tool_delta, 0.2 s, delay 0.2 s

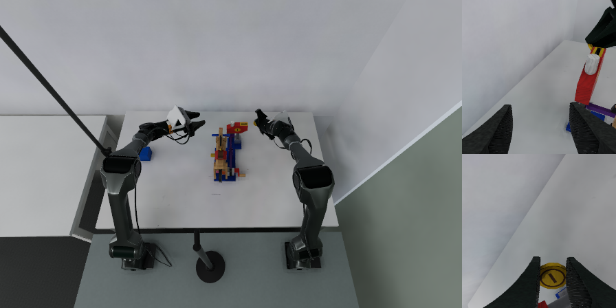R 134 846 648, -29 67 69, 50 72 -49, 24. L -125 814 639, 84 25 49, 51 -1 -86, 50. Camera 980, 1 87 50, 100 -1 0

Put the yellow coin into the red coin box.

R507488497514527469476 L515497500503502501501
